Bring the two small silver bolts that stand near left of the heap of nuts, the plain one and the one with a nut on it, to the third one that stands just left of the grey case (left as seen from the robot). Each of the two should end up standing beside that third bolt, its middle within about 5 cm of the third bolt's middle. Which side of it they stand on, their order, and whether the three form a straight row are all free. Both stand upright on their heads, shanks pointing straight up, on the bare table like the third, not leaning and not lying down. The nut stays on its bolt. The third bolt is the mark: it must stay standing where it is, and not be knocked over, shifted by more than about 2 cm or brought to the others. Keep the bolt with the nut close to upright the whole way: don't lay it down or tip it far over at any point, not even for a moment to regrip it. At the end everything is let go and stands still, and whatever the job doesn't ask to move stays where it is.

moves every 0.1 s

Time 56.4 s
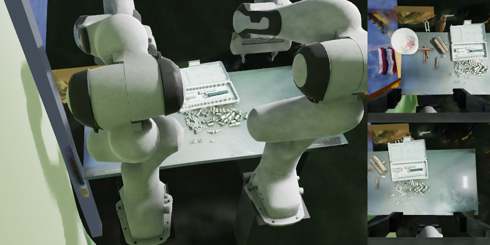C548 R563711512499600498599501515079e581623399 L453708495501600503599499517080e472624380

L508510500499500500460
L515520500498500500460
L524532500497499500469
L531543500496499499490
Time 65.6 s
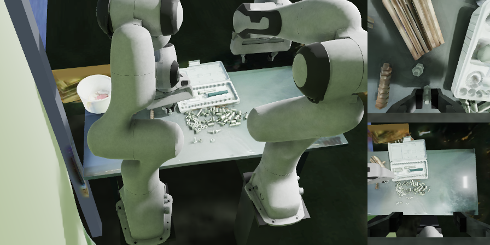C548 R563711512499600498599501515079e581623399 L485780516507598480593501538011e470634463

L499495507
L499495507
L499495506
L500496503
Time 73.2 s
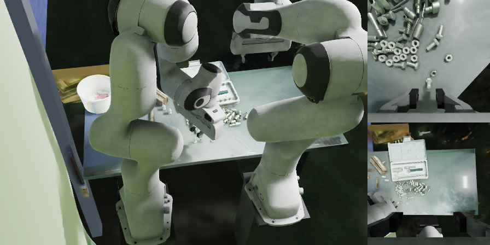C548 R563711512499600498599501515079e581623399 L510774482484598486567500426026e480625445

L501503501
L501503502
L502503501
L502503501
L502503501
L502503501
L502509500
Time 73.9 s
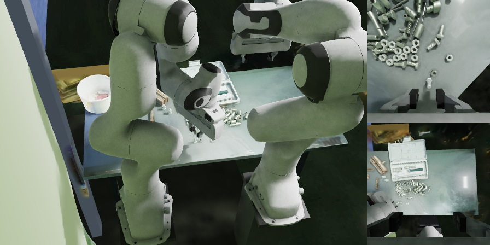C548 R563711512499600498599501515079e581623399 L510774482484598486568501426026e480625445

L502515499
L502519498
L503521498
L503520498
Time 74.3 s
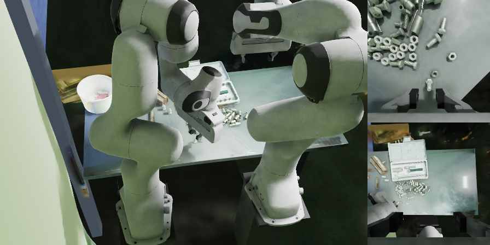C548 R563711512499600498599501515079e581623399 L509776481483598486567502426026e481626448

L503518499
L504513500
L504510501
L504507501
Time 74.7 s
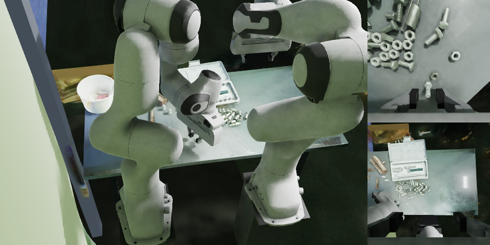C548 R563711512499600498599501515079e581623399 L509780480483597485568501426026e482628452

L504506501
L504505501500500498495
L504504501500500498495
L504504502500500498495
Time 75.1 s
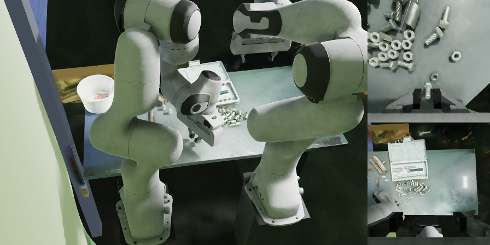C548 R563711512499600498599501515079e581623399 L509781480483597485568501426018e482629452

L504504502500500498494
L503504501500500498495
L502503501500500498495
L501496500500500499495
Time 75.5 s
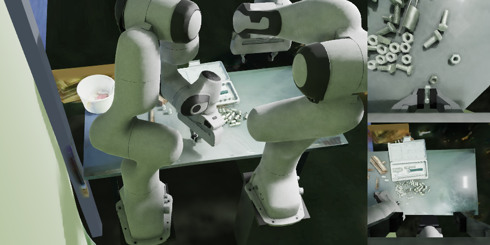C548 R563711512499600498599501515079e581623399 L510781481484598486568500426007e483629453

L500489500500500499495
L494479506500499500495
L489470511500498500507
L478469521
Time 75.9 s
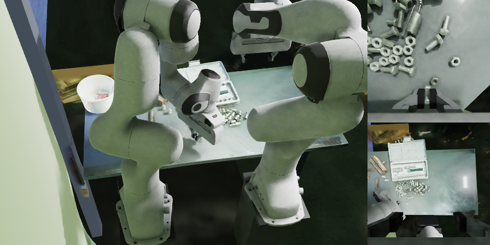C548 R563711512499600498599501515079e581623399 L510780482485598485569499427007e481629453

L468471528500498500500
L463475530
L461481531500497500500
L461485531
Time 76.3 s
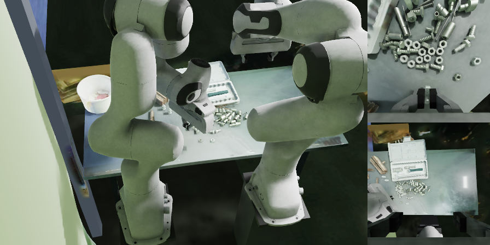C548 R563711512499600498599501515079e581623399 L501776492486598486570500429007e477627451

L462487531499497501500
L463488532
L464490533499498500500
L465492533
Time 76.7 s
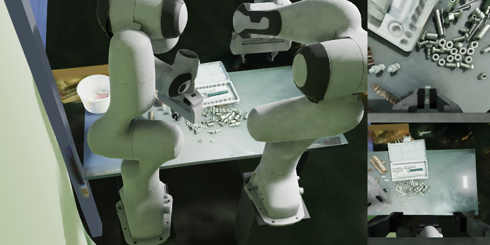C548 R563711512499600498599501515079e581623399 L490774502485598487572501431007e473627452

L475495523
L478499520498499500500
L481502517
L482503517
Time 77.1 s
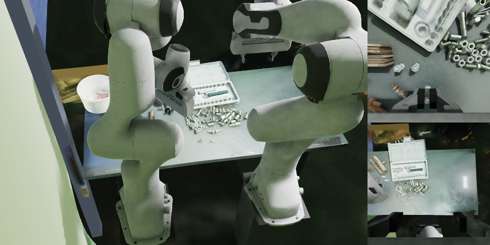C548 R563711512499600498599501515079e581623399 L484774508485598487574502433007e471628454

L482502517497500499500
L486501512
L488502509
L491503506
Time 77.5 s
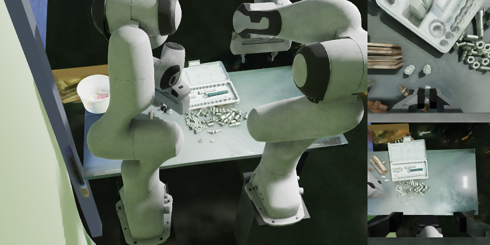C548 R563711512499600498599501515079e581623399 L480776512486598486575501433007e469630457

L493504505
L494504505
L494503504
L495504504
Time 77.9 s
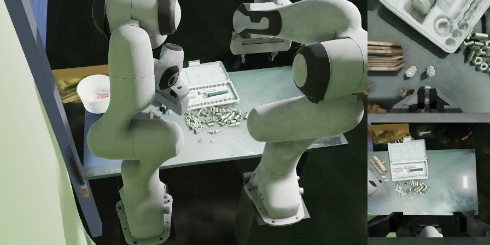C548 R563711512499600498599501515079e581623399 L479778513486598484575500434007e469632460

L495504503
L496503503
L497501503
L498499502
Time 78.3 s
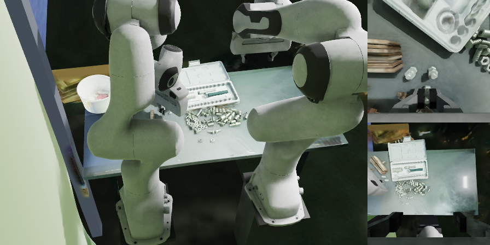C548 R563711512499600498599501515079e581623399 L478780514486598484575500434007e469633461

L498497502
L498496502
L498495502
L498495502
L498495502
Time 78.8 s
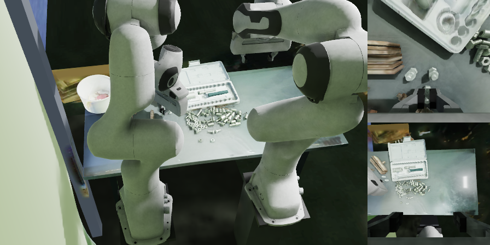C548 R563711512499600498599501515079e581623399 L478780514486598484574500433007e469633462

L498496501
L499496500
L500496499
L501496499
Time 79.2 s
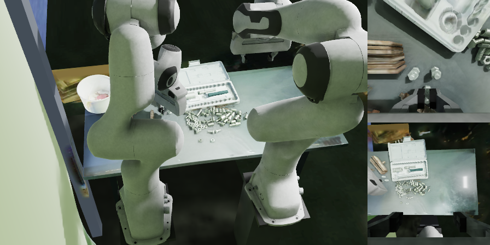C548 R563711512499600498599501515079e581623399 L477780515486598484574499433007e468633462

L502496498
L502496498
L501496499
L500497498
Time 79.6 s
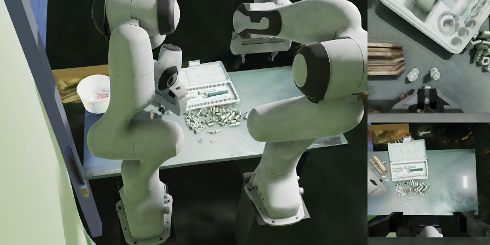C548 R563711512499600498599501515079e581623399 L478780515486598484574499432007e468633462

L499498498
L499499497
L500499496
L500500496
L500500497
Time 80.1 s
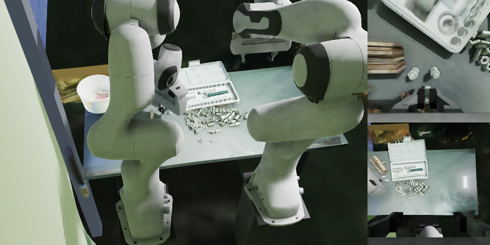C548 R563711512499600498599501515079e581623399 L478779515486598484574500432007e468633461

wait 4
L500502501
L500504501
L500506501
L500507501
L500508501
L500509501
L500509501
L500509501
L500509502500500500519
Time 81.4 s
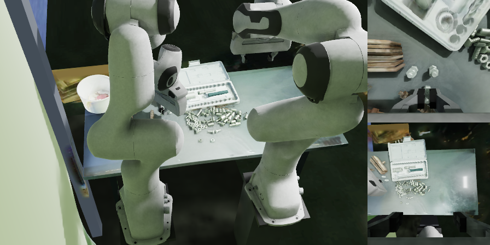C548 R563711512499600498599501515079e581623399 L478779514486598484574499432008e468633461

L500509502500500500519
L501509502501500500515
L501508502
L500507502
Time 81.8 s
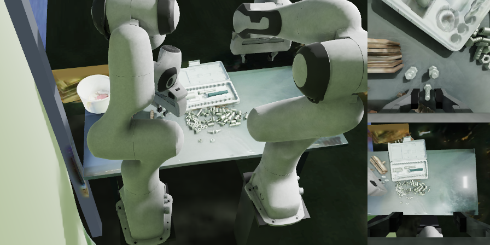C548 R563711512499600498599501515079e581623399 L478781514487598484574499432022e468633462

L500505502
L501497502
L501490501
L501478499
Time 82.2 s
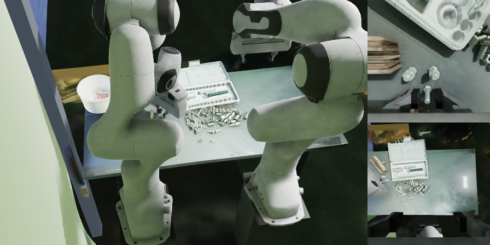C548 R563711512499600498599501515079e581623399 L477782514487598485574499432022e468634462

L500467495
L499448486500500501540
L498431477499500501540
L497429470499500500540
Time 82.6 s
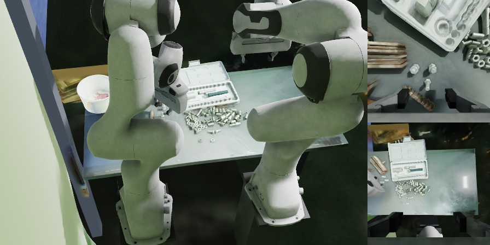C548 R563711512499600498599501515079e581623399 L478773513485598485574501433060e469629456

L495434467500500499522
L494453471500500499514
L494471476499500499506
L496484482498501498506
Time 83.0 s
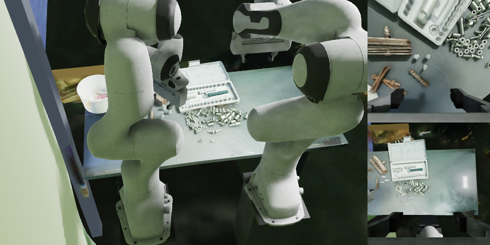C548 R563711512499600498599501515079e581623399 L477761509484598486574503433072e469622442

L498491486498501498506
L499493489498501497506
L499492490498500498506
L498492492499500498506
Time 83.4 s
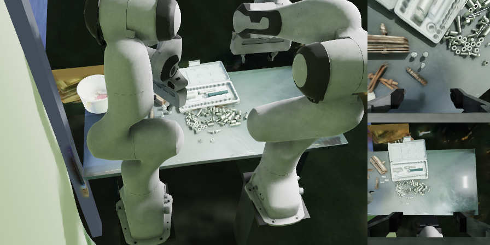C548 R563711512499600498599501515079e581623399 L477761507486598484574500433072e469622440

L498491494500500499506
L499493496500501500506
L500495497500501500506
L501499499500500500506
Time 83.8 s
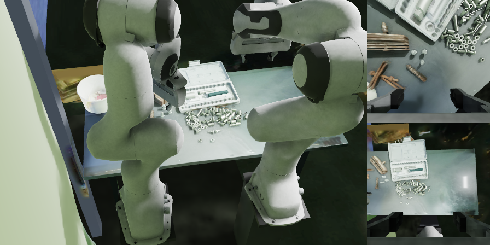C548 R563711512499600498599501515079e581623399 L477759505486598485574500432072e469621437

L501501501500500500506
L501503501500500500506
L501503502500500500506
L501503502500500500506
L501503502500500500506
L501503502500500500506
L501503502500500500506
L501503502500500500506
L501503502500500500506
L501503502500500500506
L501503502500500500506
L501503502500500500506
L501502502500500500506
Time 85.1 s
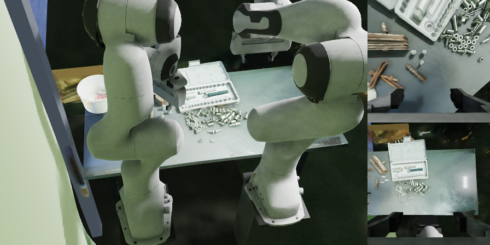C548 R563711512499600498599501515079e581623399 L477759505486598485574500432072e469621437

L500502502500500500506
L500501502500500500506
L500500502500500500506
L500499502500500500506
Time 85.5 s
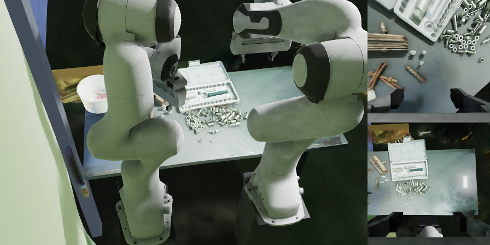C548 R563711512499600498599501515079e581623399 L477759505486598485574500432072e469621438

L500499501500500500506
L499499500500500500506
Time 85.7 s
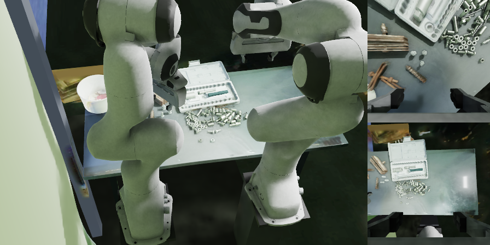C548 R563711512499600498599501515079e581623399 L477759506486598485574500432072e469621438

done
